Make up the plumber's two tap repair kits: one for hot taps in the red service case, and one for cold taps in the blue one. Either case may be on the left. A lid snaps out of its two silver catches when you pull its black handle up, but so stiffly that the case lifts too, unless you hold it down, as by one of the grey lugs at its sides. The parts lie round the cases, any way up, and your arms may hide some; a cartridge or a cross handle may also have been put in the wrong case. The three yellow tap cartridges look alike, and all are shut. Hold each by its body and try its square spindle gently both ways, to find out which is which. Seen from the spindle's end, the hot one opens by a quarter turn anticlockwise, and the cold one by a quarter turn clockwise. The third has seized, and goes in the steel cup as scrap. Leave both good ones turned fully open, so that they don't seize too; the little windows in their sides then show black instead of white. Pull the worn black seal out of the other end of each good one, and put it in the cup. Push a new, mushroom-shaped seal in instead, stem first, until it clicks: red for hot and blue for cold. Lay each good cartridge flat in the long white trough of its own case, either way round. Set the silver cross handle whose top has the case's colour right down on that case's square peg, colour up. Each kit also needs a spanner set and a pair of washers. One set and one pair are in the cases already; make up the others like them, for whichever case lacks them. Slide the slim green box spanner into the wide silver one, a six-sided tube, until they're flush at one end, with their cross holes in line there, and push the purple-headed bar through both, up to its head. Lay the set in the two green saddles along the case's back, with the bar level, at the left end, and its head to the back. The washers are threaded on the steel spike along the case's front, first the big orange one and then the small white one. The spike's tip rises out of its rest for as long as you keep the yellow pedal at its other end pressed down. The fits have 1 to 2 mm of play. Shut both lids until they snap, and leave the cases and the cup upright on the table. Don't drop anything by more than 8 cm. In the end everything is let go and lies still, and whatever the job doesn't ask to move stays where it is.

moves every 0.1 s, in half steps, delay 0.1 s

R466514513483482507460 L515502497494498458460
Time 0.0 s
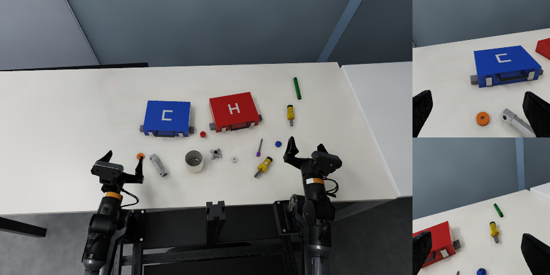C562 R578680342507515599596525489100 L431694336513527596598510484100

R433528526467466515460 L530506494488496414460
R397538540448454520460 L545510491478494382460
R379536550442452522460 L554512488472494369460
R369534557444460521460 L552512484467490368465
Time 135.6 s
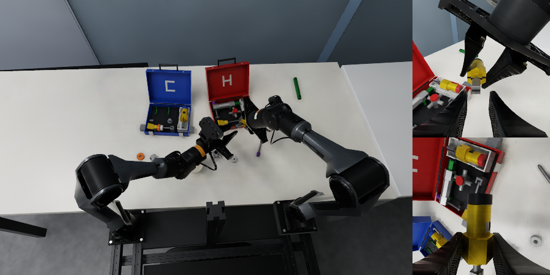C562 R533692368476586545543551426033 L523687357578522558559502419024

hold
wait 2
L513504513499498498500
L527506523
L532506526
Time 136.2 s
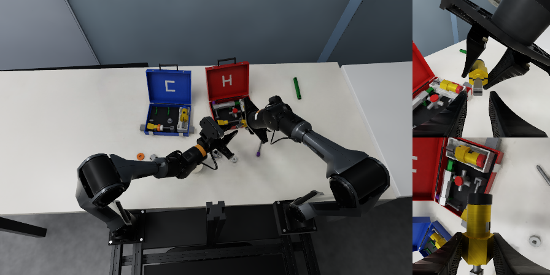C562 R533693368476586545544551426033 L525688359578522559560502420024

L531506525
L518504517
L507504510
L499504503
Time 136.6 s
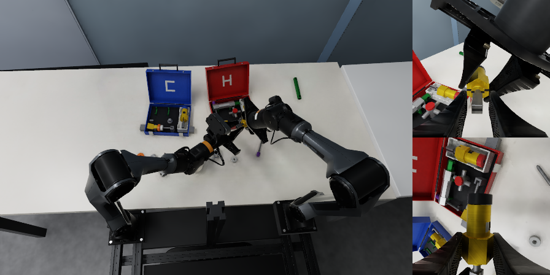C562 R533693368476586545544551426033 L529688362578521559560502420024

L497504502
L497504502498500501495
L497504502498500501495
L498504501498500501495
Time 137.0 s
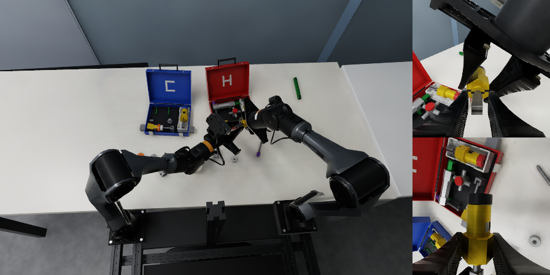C562 R533693368476586545544551426033 L529688362578521559560502420019

hold
hold
hold
hold
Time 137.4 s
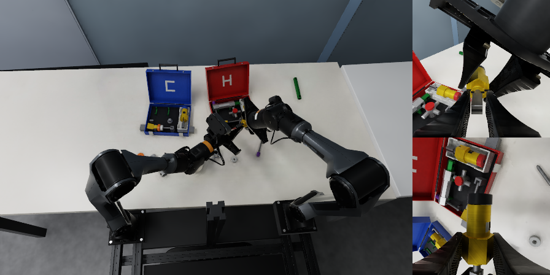C562 R533693368476586545544551426033 L529689362578521559560502420017

hold
L500500500498500501495
L500500500500500500495
L500498500500500500494
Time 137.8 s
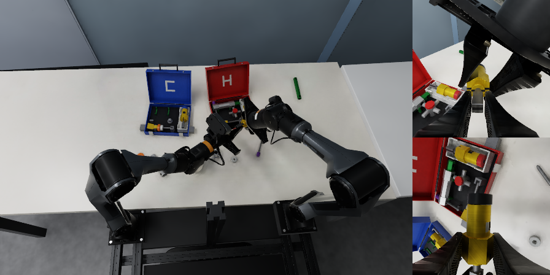C562 R533693368476586544544551426033 L529689362578522559560501420013

L500496500499500498495
L502496499499500498495
L500496500499500498495
L502496499502500499495
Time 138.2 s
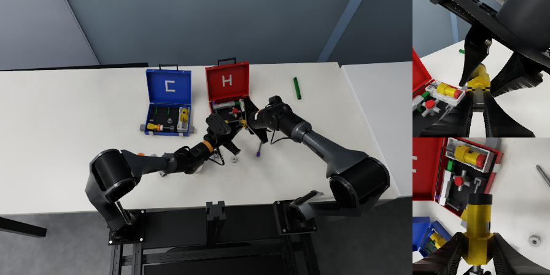C562 R533693368476586544544551425033 L528689362578522559560501420011

L500498500518504512506
L500496500537508526500
L498496501552512537500
L500498500562514545500
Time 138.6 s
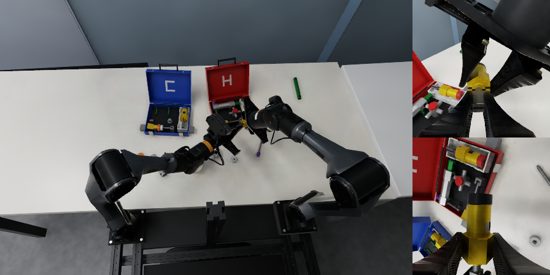C562 R533692369476586545543551426033 L528689362577523559558513419012

L501500497551512536500
R502504496 L501500497534508523506
R502502496 L501502497521506513500
R502504496 L501502497516504509500
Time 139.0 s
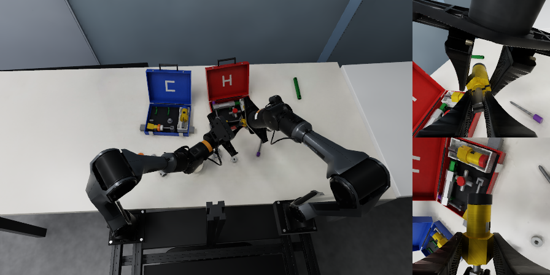C562 R533692369475586545543552426033 L528689362578522559551532420013

R501504497 L501500497513504508500
R501502497 L501502497513504508500
L501502497510502508500
L501500497508502504500
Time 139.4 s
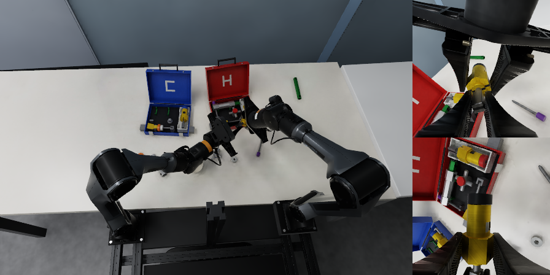C562 R533692369475586545543552426033 L528689362578522559549537421014

hold
hold
hold
hold
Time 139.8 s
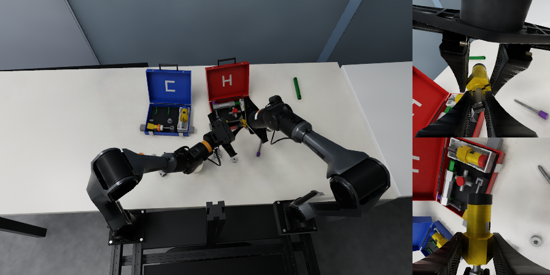C562 R533692369476586545543551426033 L528689362578521559548539422014

L500500500497500499514
hold
L500500500496498498496
R496496508 L498500501494498494492
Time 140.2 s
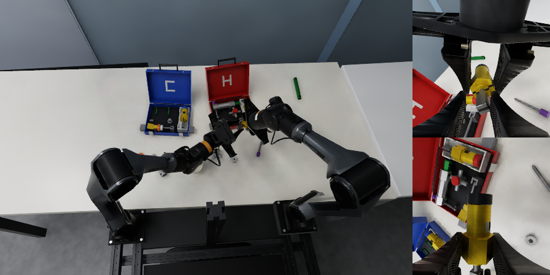C562 R534693367477587543544549425033 L529689362578522559546542422021

R497496507 L497500502494498494500
R496496505 L499500503495498496500
R496498505
R498498504
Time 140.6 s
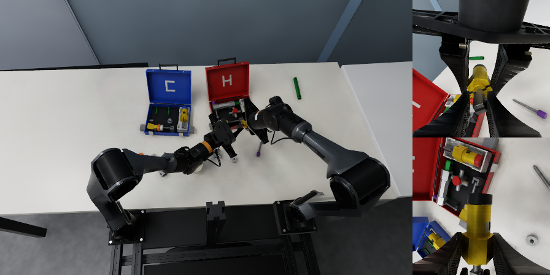C562 R534693368476587544544550425033 L529689362578522558547540422018

R499498503 L500498500462490472500
L500498500426482444500
L500498500436484451500
L505492497464492471500
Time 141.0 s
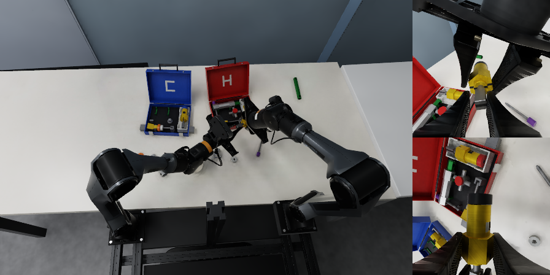C562 R533692368476586545544551426033 L528690362577522559559507420018

L505490497489500491495
L505490497498502497495
L505490497499502498493
L505490497500502500494
